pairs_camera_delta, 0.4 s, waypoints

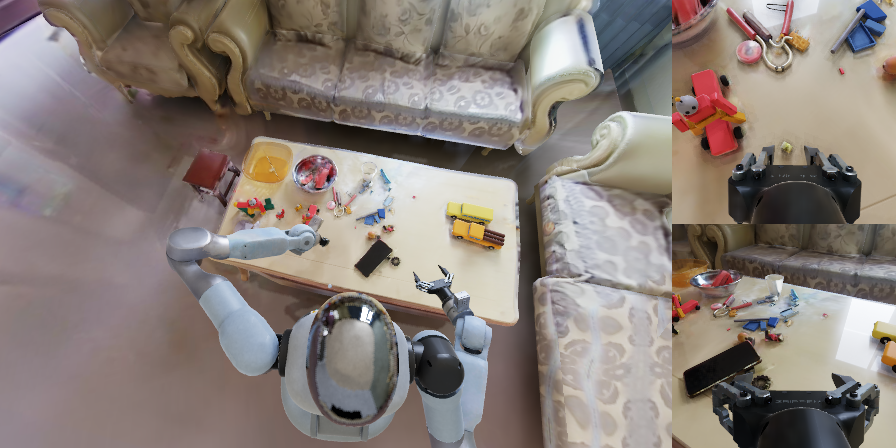R 353 174 1053, -21 -52 83, 97 -23 10, 103. L -57 66 1228, 22 7 97, 84 50 -22, 41. Camera 1186, 0 -38 -92

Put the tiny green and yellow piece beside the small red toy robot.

L: position x=+1 y=+3 z=+19 rotation rx=+0.1 ry=-0.1 rz=+0.0 grip=-1
